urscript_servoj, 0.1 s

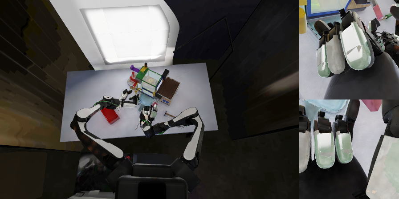R joints -35 -105 46 -72 -80 -108, 364 -11 96, 62 -75 -22, -23 -45 86, 38, tips 44 110 75, 49 47 79, 24 79 11, 36 79 -5, 51 78 -21. L joints 48 -65 82 76 -56 115, 473 132 84, 83 -29 -48, -45 -85 -27, 43, tips 20 -110 69, 21 -39 72, 16 -78 7, 32 -76 -5, 50 -74 -17. Camera 6 18 1191, 35 0 -94, 1 -100 1
servoj([-0.6109, -1.8341, 0.7980, -1.2531, -1.3953, -1.8905]) # right
rq_move(154) # right
set_thumb([0.044, 0.110, 0.075]) # right
set_index([0.049, 0.047, 0.079]) # right
set_middle([0.024, 0.079, 0.011]) # right
set_ring([0.036, 0.079, -0.005]) # right
set_little([0.051, 0.078, -0.021]) # right
servoj([0.8357, -1.1373, 1.4326, 1.3294, -0.9711, 2.0144]) # left
rq_move(142) # left
set_thumb([0.020, -0.110, 0.069]) # left
set_index([0.021, -0.039, 0.072]) # left
set_middle([0.016, -0.078, 0.007]) # left
set_ring([0.032, -0.076, -0.005]) # left
set_little([0.050, -0.074, -0.017]) # left

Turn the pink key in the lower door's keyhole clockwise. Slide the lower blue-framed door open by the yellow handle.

servoj([-0.6207, -1.8039, 0.8023, -1.2613, -1.3645, -1.8966]) # right
rq_move(150) # right
set_thumb([0.044, 0.111, 0.075]) # right
set_index([0.049, 0.048, 0.079]) # right
servoj([0.8232, -1.1688, 1.4729, 1.3370, -0.9822, 1.9982]) # left
rq_move(150) # left
